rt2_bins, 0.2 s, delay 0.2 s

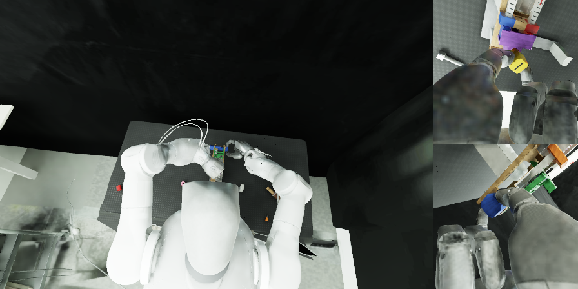R 559 -48 111, 4 70 -71, -100 7 2, 23, tips -41 -81 195, -39 -111 195, -21 -77 97, -3 -80 91, 17 -87 79. L 387 1 152, 18 -19 -97, -47 -88 8, 16, tips -41 88 191, -40 111 192, -20 80 100, 0 82 92, 19 85 84. Camera 52 -12 1242, 43 2 -90, 10 -99 2

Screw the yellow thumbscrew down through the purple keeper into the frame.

0 128 128 128 128 128 128 255 128 128 128 128 128 128 128 128 128 128 128 128 128 128 128 128 129 129 128 129 158 255 128 128 128 128 128 128 128 128 128 128 128 128 128 128 128
